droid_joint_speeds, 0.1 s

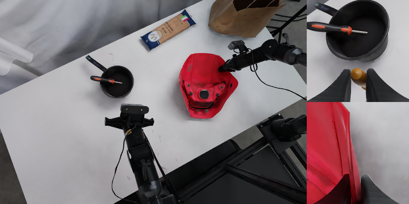R joints -5 105 -54 48 40 -33, 356 -222 70, 25 46 -85, -8 -87 -49, 7. L joints -11 76 -50 6 22 23, 371 249 226, 73 -8 -68, -43 -82 -37, 13. Camera 233 214 896, 17 -9 -98, -49 -87 0

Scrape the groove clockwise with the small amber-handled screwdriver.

[0.00, 0.00, 0.00, 0.00, 0.00, 0.00, 1.00, -0.18, 0.42, -0.53, 0.19, 0.32, 0.18, 1.00]
